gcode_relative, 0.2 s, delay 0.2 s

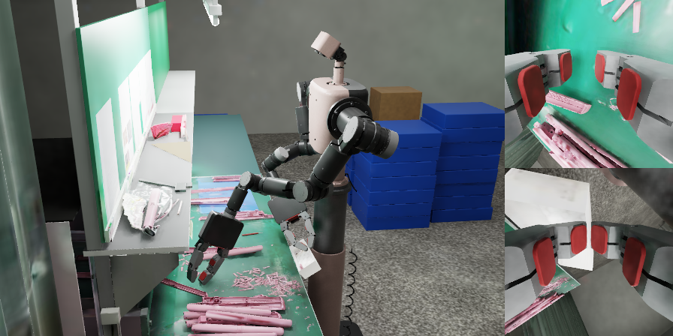R 108 88 15, -33 69 -65, -87 4 48, 9. L 570 280 22, 47 24 -85, -77 -36 -53, 39. Camera 533 1834 1027, -10 -93 -34, -99 11 0

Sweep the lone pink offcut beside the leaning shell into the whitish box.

T1 G91 G1 X0.0 Y0.0 Z0.0 A0.0 B0.0 C0.0 S8.8
T2 G91 G1 X-2.2 Y-0.8 Z0.2 A0.0 B0.0 C0.0 S39.6
